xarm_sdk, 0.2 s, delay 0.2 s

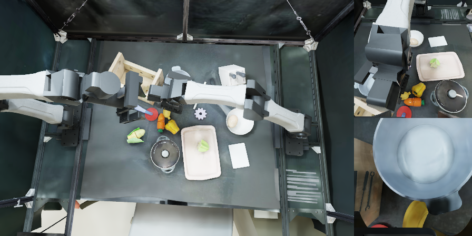R 77 61 34, 28 10 -95, -22 -96 -17, 54. L 15 135 267, 3 -76 -64, -100 -4 -1, 74. Camera -185 8 983, 23 1 -97, 4 -100 0
right.set_servo_cartesian([77.1, 60.5, 34.3, -170.0, -14.4, -15.2])
right.set_gripper_position(624)
left.set_servo_cartesian([15.0, 134.6, 267.0, -179.2, -50.0, -88.5])
left.set_gripper_position(850)

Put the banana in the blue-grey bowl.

right.set_servo_cartesian([79.9, 67.1, 14.1, -170.5, -14.4, -14.0])
right.set_gripper_position(622)
left.set_servo_cartesian([15.0, 134.7, 266.9, -179.2, -49.9, -88.5])
